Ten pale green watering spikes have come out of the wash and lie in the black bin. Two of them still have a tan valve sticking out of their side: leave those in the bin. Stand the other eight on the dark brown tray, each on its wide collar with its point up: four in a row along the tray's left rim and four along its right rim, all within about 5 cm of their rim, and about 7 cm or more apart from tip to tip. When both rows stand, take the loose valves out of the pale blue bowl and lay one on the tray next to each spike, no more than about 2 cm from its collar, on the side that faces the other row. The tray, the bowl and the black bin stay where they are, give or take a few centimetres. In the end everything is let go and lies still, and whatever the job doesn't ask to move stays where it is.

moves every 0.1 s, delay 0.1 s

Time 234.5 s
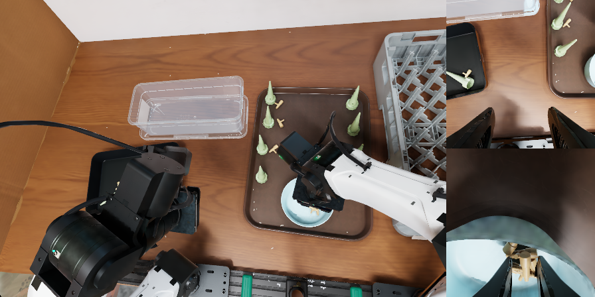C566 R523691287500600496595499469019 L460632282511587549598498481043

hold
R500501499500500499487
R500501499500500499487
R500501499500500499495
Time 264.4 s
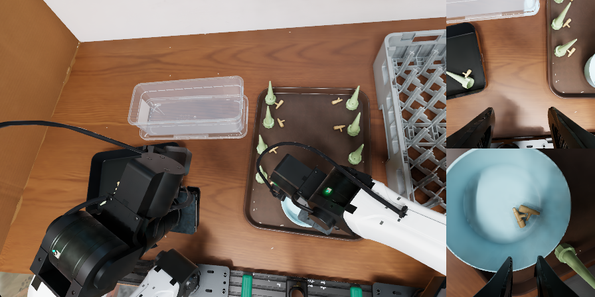C566 R524676284509597523549476584018 L460632282511587549598498481043

R499499501
R499499501
R499499501
R499499501
R499499501
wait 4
R499511505496501496500
R498523509491502491500
R501535509490502490500
R506542506491501492500
R507528503495501496500
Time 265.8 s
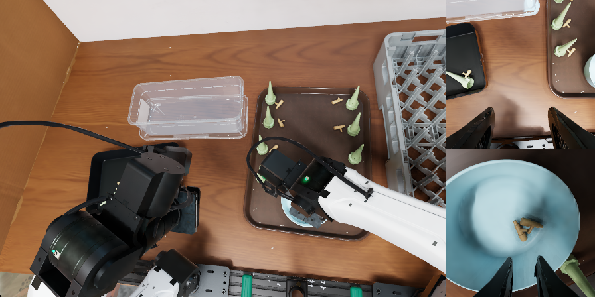C566 R522684287515598516548478585018 L460632282511587549598498481043

R508517500496500497500
R509511497497500497500
R509511497497500497500
R509511497497500497500
R508511497497500497500
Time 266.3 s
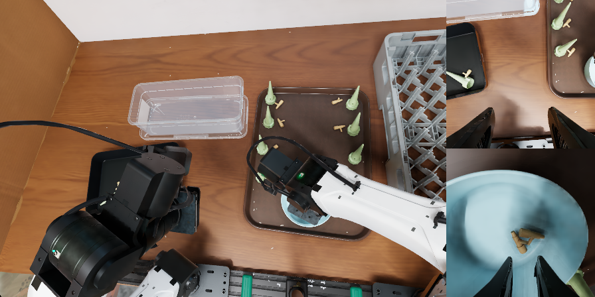C566 R522685288515598516549479585018 L460632282511587549598498481043

R508510496497500497500
R506507497498500498500
R504510499
R503514501
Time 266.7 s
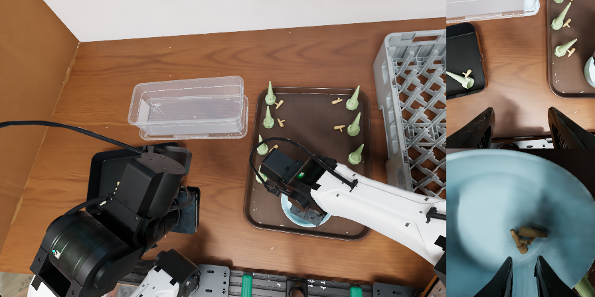C566 R524688288517598514549479585018 L460632282511587549598498481043

R504515500
R504513500
R502507500
R501503500
